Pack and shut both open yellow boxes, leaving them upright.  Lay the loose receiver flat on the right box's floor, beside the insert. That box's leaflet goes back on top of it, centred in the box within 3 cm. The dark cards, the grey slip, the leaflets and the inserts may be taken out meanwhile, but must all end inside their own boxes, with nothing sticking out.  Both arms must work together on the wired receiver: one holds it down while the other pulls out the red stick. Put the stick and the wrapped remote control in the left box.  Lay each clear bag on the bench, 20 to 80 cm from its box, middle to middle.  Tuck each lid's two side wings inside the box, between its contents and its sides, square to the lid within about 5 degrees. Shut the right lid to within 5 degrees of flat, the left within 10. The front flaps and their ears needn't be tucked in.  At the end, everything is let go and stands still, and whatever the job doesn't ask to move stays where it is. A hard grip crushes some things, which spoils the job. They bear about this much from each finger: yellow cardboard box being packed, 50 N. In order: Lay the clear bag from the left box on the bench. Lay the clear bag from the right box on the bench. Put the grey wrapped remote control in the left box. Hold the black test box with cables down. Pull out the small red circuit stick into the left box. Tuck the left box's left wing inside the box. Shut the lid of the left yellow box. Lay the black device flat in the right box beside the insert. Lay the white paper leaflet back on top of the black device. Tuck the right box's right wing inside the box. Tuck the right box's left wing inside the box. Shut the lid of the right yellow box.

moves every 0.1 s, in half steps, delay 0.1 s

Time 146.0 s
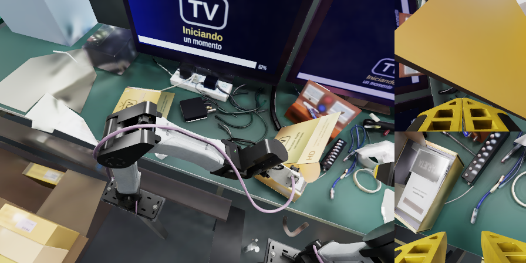C556 R623638310480582554595530490030 L566653331572553546468583455000

L546550449461508504500
L539546453463508504500
L536542456463508502500
L531536460467508502500
L525530467471508501500
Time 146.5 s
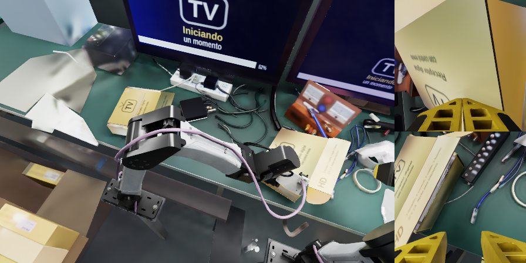C556 R623638310480582554595530490030 L573664326570562534464572441000

L519524475475508502500
L514520479477506501500
L512518479479506501500
L511516484482506502500
L510518486484504501500
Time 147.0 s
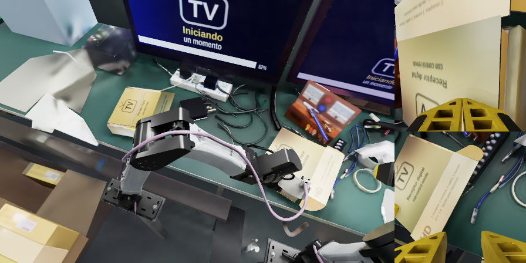C556 R623638310480582554595530490030 L575669322570566525462565435000

L513518487484504501500
L511514488485504501500
L511508490487504500500
L510508491489504499500
L508508491490504501500
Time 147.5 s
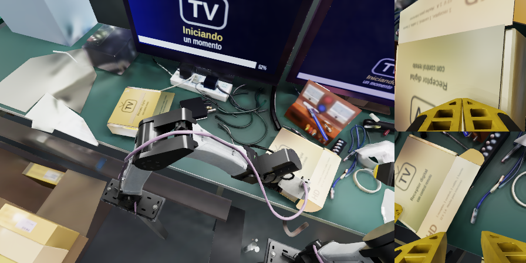C556 R623638310480582554595530490030 L575671322570568522461562432000

L508508491490504501500
L508508491492504501500
L504508492492502501500
L500508494
L501508496
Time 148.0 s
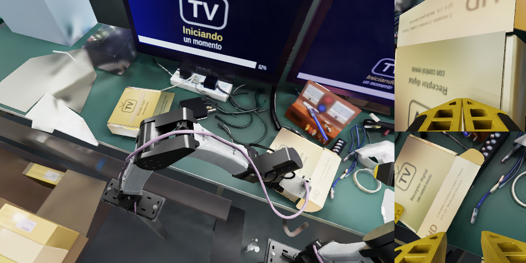C556 R623638310480582554595530490030 L576671321571568519461560430000

L499508496
L499506496
L497506497
L497508497
L497506497
L497506497
L497506499
L496506499
L496506499
L480470496501502504530
